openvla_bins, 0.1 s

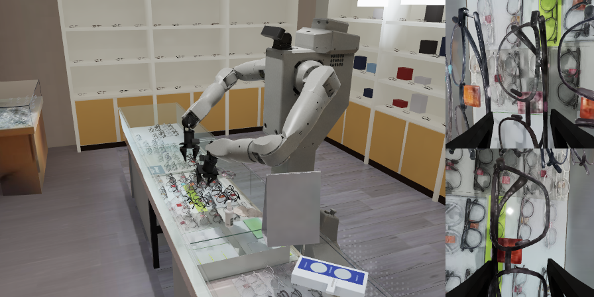R -180 59 2199, 5 99 -9, -91 1 -41, 51. L -100 173 2030, -29 78 55, 93 8 37, 52. Camera 877, 0 -94 -34

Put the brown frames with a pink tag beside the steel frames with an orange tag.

128 128 128 128 128 128 135 129 121 126 128 128 128 146
